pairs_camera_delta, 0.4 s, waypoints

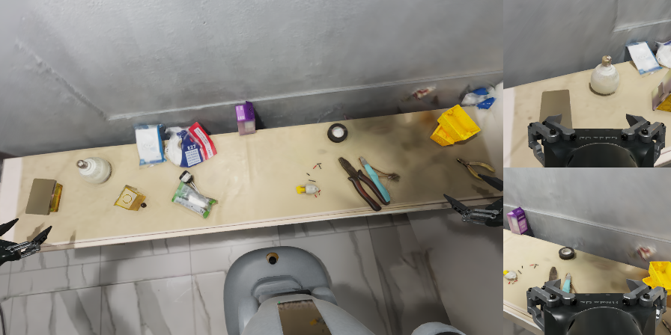R 522 41 678, -37 -56 74, 87 -48 8, 102. L -614 155 769, 17 -55 82, 98 19 -7, 102. Camera 906, -3 -26 -97

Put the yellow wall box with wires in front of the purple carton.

L: position x=-75 y=-9 z=+70 rotation rx=-3.9 ry=-2.6 rz=-7.9
